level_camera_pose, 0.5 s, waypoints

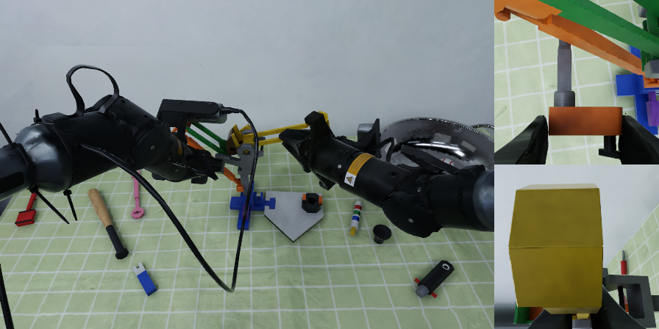R 52 339 398, -61 19 77, 25 97 -5, 9. L -123 380 375, 7 84 54, 99 2 -16, 40. Camera 547, -5 70 71, 100 7 0
R513585349439519577525597495009 L469595344507584554599502484040

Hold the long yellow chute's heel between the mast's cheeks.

R513585349439519577525597495000 L470595344507584554599502484000
